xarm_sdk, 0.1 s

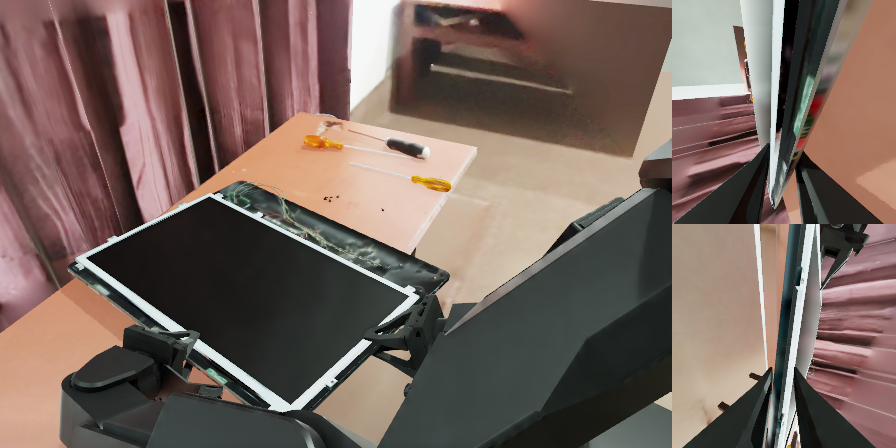R 331 140 31, 88 27 -38, 37 10 92, 23. L 517 299 30, 26 -89 -37, -9 36 -93, 27. Camera 41 583 573, 52 -65 -56, -78 -63 0
right.set_servo_cartesian([330.7, 139.8, 30.8, 112.6, -0.4, 106.6])
right.set_gripper_position(198)
left.set_servo_cartesian([517.5, 299.2, 30.1, -111.9, 1.0, -163.8])
left.set_gripper_position(228)

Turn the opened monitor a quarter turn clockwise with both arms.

right.set_servo_cartesian([336.1, 136.8, 29.6, 112.7, 0.0, 105.7])
right.set_gripper_position(81)
left.set_servo_cartesian([515.7, 296.8, 27.3, -112.1, 0.4, -163.9])
left.set_gripper_position(72)
